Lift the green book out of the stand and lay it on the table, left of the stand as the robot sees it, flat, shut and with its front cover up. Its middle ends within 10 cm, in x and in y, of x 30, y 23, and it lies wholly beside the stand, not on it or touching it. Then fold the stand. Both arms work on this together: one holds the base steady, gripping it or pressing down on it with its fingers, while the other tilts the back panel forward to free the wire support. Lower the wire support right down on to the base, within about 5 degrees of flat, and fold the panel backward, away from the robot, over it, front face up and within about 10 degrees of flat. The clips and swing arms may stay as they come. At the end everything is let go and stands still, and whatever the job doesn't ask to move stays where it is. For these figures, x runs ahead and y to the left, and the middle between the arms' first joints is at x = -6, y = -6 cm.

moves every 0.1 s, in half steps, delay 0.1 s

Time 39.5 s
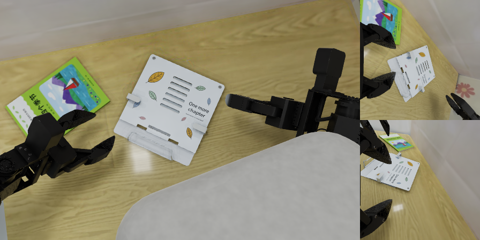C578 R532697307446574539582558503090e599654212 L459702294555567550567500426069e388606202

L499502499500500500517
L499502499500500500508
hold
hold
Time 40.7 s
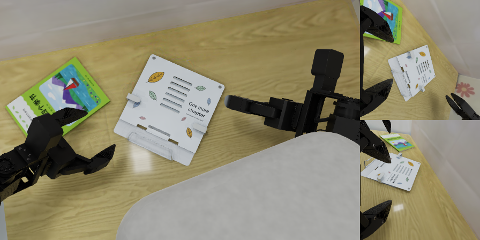C578 R532697307446574539582558503092e598654212 L459702293555567550567500426093e388606202

hold
hold
hold
hold
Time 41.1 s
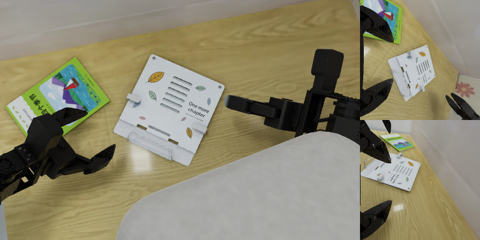C578 R532697307446574539582558503092e598654212 L459702293555567550567500426093e388606202

done
